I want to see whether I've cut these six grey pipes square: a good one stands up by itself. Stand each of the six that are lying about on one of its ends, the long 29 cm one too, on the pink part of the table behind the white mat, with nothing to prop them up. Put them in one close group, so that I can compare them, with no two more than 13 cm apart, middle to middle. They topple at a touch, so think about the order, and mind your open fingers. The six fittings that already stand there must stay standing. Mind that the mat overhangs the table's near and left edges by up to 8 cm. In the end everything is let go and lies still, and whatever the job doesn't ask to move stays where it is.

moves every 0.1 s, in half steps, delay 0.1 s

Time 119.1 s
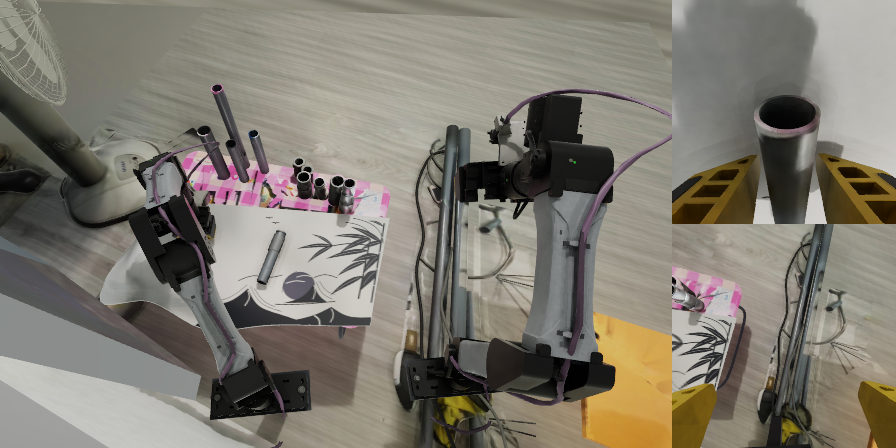C561 R567649350499586552600499503094 L408725362502599486600498502026

L502484500500500498475
L510468489495500495474
L498432533527500502474
L485400582562500510490
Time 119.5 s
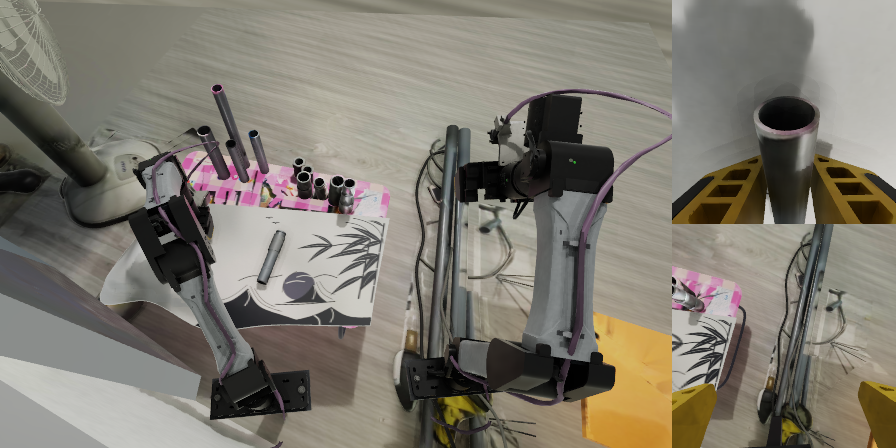C561 R567649350499586552600499503094 L409724362503599484600497502027

L485372594592498515490
L491344591611496517490
L499334581622496518490
L500338586628496519490
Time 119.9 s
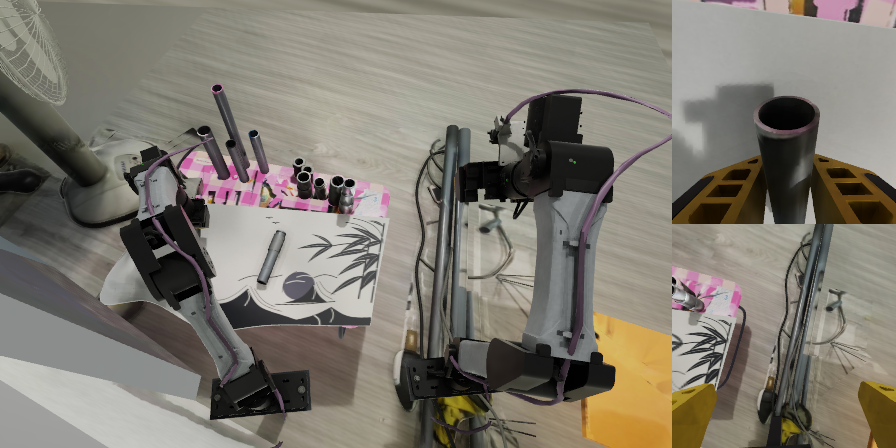C561 R567649350499586552600499503094 L409710367498598521600502504027

L505350589628496519490
L507350591628496519490
L511348590628498519490
L514340585626498519490
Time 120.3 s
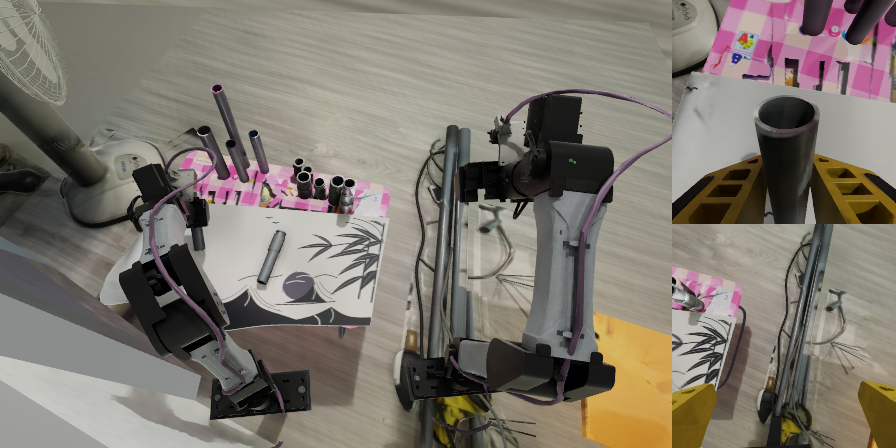C561 R567649350499586552600499503094 L412701372490577564599504510027

L518340582624498520490
L522338575622498520490
L530348573616498520490
L533356568611498519490
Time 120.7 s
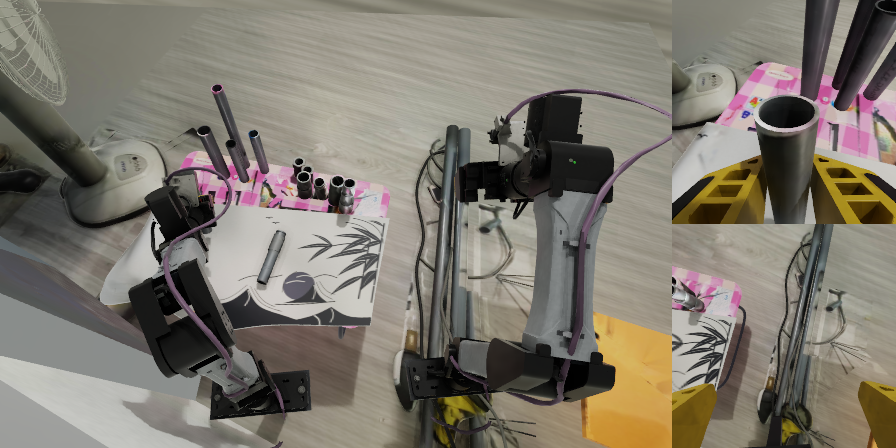C561 R567649350499586552600499503094 L415695379484543589599504516027

L538416583581498512490
L545474592552500504490
L536488592535502502490
L522472593532502503490
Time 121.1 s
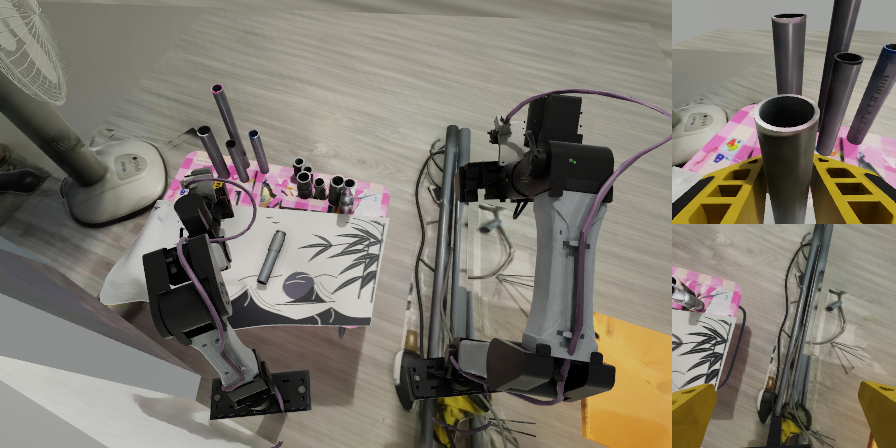C561 R567649350499586552600499503094 L423701391486527595599501514027

L504442575534500506490
L499438556530498505490
L504444532526500504490
L506444523522500505490
